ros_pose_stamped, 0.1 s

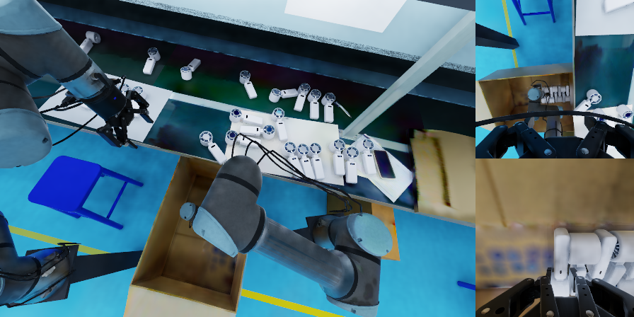R 129 -81 -338, -13 -45 -88, 94 -34 3, 34. L 340 120 292, -10 -24 -97, 91 -41 1, 87. Camera 19 -95 769, 41 -11 -90, -12 -99 6
right_pose: {position: {x: 0.1293, y: -0.0809, z: -0.3382}, orientation: {x: 0.795, y: 0.555, z: -0.191, w: 0.153}}
right_gripper: {position: 0.0336}
left_pose: {position: {x: 0.3404, y: 0.1199, z: 0.2919}, orientation: {x: 0.834, y: 0.537, z: -0.108, w: 0.073}}
left_gripper: {position: 0.0874}

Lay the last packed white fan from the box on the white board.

right_pose: {position: {x: 0.1262, y: -0.0835, z: -0.3428}, orientation: {x: 0.794, y: 0.556, z: -0.192, w: 0.153}}
right_gripper: {position: 0.0331}
left_pose: {position: {x: 0.3404, y: 0.1199, z: 0.2918}, orientation: {x: 0.834, y: 0.537, z: -0.108, w: 0.073}}
left_gripper: {position: 0.0875}
